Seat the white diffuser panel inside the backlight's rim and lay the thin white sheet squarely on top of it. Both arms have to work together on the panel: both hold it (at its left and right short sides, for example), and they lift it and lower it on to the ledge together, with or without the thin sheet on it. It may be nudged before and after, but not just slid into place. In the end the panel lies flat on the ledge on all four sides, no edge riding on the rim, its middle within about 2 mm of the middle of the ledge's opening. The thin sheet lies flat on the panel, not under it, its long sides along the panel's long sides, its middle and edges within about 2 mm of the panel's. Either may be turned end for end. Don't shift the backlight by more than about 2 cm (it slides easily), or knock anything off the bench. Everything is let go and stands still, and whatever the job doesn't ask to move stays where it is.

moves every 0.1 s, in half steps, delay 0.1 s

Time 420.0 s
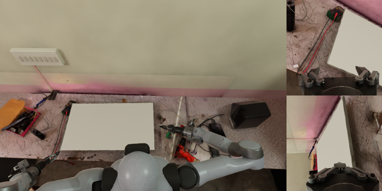C557 R525811382414538535536593487000e630726303 L343803334513570570587458526089e375676254

R473500430494502500500
R472500432496504500500
R474502434494502500500
R470506436496502500500
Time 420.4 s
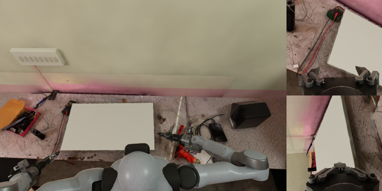C557 R520812368415540535536592483000e632728293 L343803334513570570587458526089e375676254

R468512436498502498500
R467514430496502498500
R466512432
R466512432496502498500
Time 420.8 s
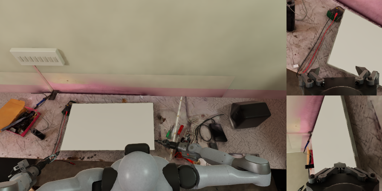C557 R514814356417542536538591482000e632729289 L343803334513570570587458526089e375676254

R468512436
R469514446496502500500
R471520456
R474518462
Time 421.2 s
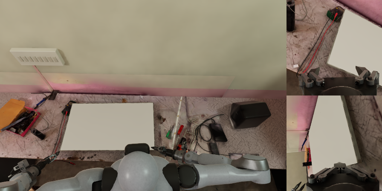C557 R508817346418544537539590480000e632729293 L343803334513570570587458526089e375676254

R482514469
R485516483
R486516493
R490518495
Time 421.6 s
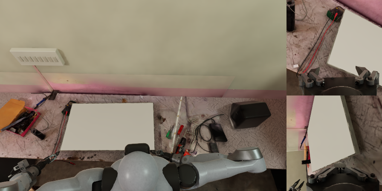C557 R505820342418544536539590480000e630729304 L343803334513570570587458526089e375676254

R492514497500502498500
R494512498e487500545
R494506498e487496539
R496506502
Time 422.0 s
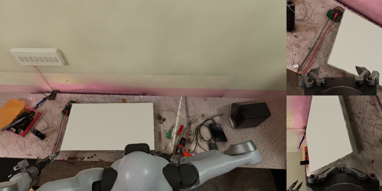C557 R503822342418544537539590480000e628730312 L343803334513570570587458526089e375676254

R497506508
R497506510
R500504506
Re495496512
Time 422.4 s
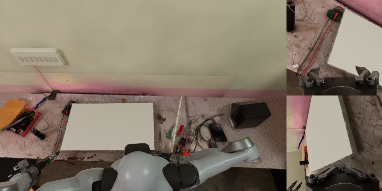C557 R503823343418544537539590480000e626730316 L343803334513570570587458526089e375676254

Re495496510
hold
hold
hold
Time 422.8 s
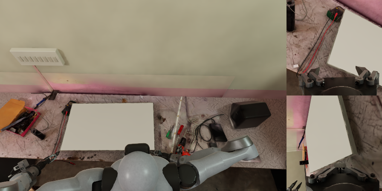C557 R503823343418544537539590480000e626730317 L343803334513570570587458526089e375676254

R500502502
R500504502
R500504504
R500502504
hold
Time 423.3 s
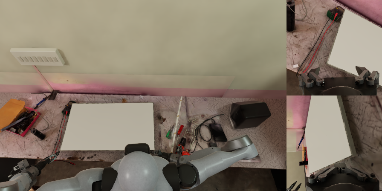C557 R503824344418544537539590480000e625730318 L343803334513570570587458526089e375676254

R500500502e493492516
Re493492516
hold
hold
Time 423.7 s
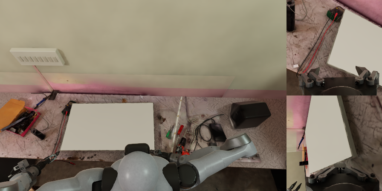C557 R503824345418544537539590479000e625729320 L343803334513570570587458526089e375676254

hold
hold
R500500502
hold
R500500502
R500500504
R498498502
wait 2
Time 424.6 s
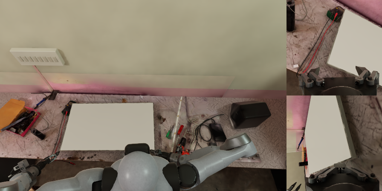C557 R503824345418544537539590479000e625729320 L343803334513570570587458526089e375676254

hold
R498498502
hold
hold
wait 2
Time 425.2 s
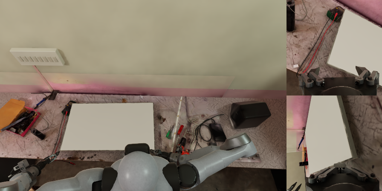C557 R503824345418544537539590479000e625729318 L343803334513570570587458526089e375676254

hold
R502496494
R505492488
R521474479
R536458476
R557442484
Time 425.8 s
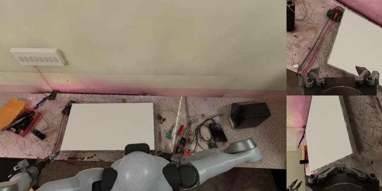C557 R508820341418545535541589480000e627729299 L343803334513570570587458526089e375676254

R569428492
R568450508504506498500e460522257
R543482511502506494500e474496410
R508496503
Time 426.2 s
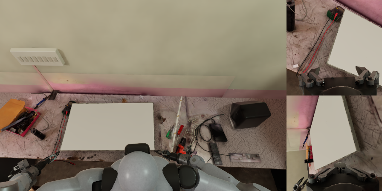C557 R516811340418545537540589479000e627733256 L343803334513570570587458526089e375676254

hold
hold
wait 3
R512486497500500500540
R524474496500500500540
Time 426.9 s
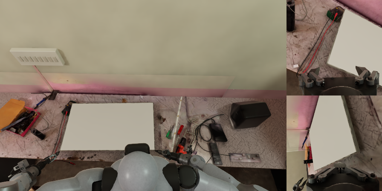C557 R517810340418545536539589479008e626732252 L343803334513570570587458526089e375676254

R532468498502502500540
R534466498502500500540
R520480501502500500540e491476483
R508494505502502498535e502482506
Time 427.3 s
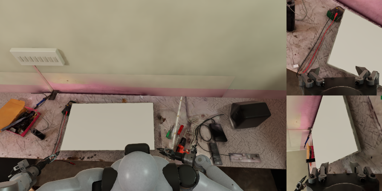C557 R523804339418544537539590480069e622729243 L343803334513570570587458526089e375676254

R500500498500500500520
R498498500500500500508
hold
hold
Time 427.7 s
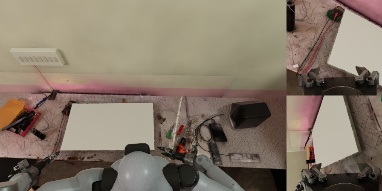C557 R523804339418544537539590479088e622727244 L343803334513570570587458526089e375676254

hold
hold
hold
hold
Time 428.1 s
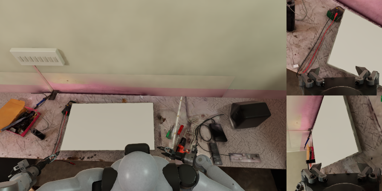C557 R523804339418544537539590479088e622727244 L343803334513570570587458526089e375676254

hold
hold
hold
hold
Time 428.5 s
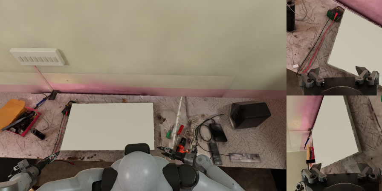C557 R523804339418544537539590479088e622727244 L343803334513570570587458526089e375676254

hold
hold
hold
hold
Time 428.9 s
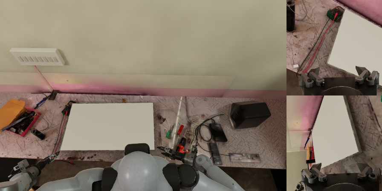C557 R523804339418544537539590480088e622727244 L343803334513570570587458526089e375676254

done
